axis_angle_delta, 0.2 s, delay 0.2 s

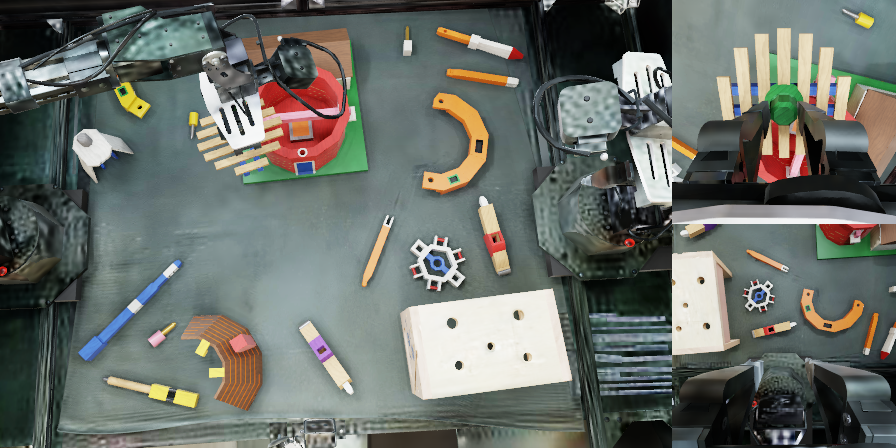R 4 -325 317, 3 24 -97, 100 -1 3, 38. L 127 97 175, 0 1 -100, 95 30 0, 22. Camera -191 -26 901, 23 -2 -97, -5 -100 0

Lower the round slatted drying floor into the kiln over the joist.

right position: -0.2 0.5 -1.9; rotation: -1.00 0.08 0.03 6.5; gripper: 3.8
left position: 1.8 -2.6 1.4; rotation: -0.08 -0.03 1.00 19.3; gripper: 0.0
